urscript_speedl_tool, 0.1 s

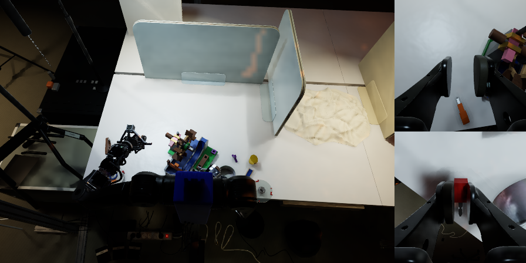R 81 1262 367, 0 100 -1, 65 1 76, 14. L -263 1040 530, 22 71 67, 98 -17 -13, 26. Camera 1278, 1 88 48, 100 -1 0

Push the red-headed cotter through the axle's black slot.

speedl(in_tool([-0.003, -0.001, -0.083, -0.01, 0.02, 0.01]), a=5) # right
rq_move(255) # right
speedl(in_tool([0.000, 0.000, 0.000, 0.00, 0.00, 0.00]), a=5) # left
rq_move(176) # left
